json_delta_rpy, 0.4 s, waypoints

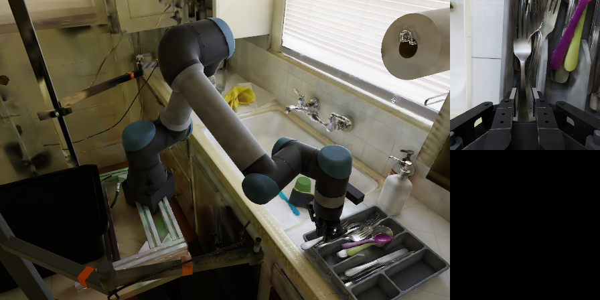R -5 -665 245, 10 -7 -99, -54 -84 1, 18. Camera -634 -672 942, 72 38 -58, 46 -89 0

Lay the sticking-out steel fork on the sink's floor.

{"arm": {"position": {"x": 1.7, "y": 0.4, "z": -9.7}, "rotation": {"roll": 0.2, "pitch": 0.0, "yaw": 0.0}}}
